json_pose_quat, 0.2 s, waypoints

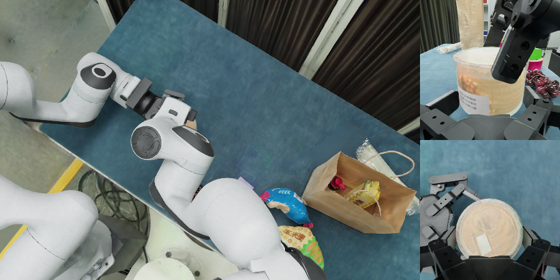R 410 218 121, 36 6 -93, 17 -98 0, 81. L 416 227 74, 3 -99 -16, -100 -4 1, 84. Camera 202 -32 1377, 18 13 -98, 59 -81 0
{"right": {"position": [0.410, 0.218, 0.121], "rotation": [0.017, -0.979, -0.085, -0.186], "gripper": 0.081}, "left": {"position": [0.416, 0.227, 0.074], "rotation": [0.455, 0.550, -0.524, 0.464], "gripper": 0.084}}

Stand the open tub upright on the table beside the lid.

{"right": {"position": [0.412, 0.218, 0.122], "rotation": [0.017, -0.978, -0.084, -0.188], "gripper": 0.066}, "left": {"position": [0.417, 0.213, 0.078], "rotation": [0.458, 0.545, -0.513, 0.480], "gripper": 0.065}}
